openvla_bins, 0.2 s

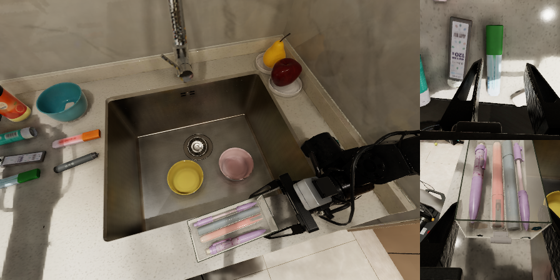R 105 150 377, -89 43 15, -31 -82 47, 70. L -433 55 368, 24 41 88, 31 83 -47, 37. Camera 429, 0 -50 -87

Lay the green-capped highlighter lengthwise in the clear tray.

128 128 128 128 128 128 171 122 127 129 128 129 128 102
